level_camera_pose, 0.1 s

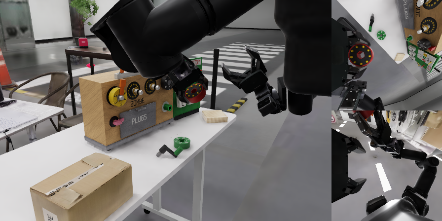R 208 125 843, -68 -72 -10, 72 -64 -26, 79. L 98 248 872, 44 72 54, 81 -58 11, 66. Camera 500, 0 33 94, 100 0 0
R552531461432428490572436474079 L524562468544572554581442511066

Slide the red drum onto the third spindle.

R551532461429430491571431482080 L523557465549567555579439504055
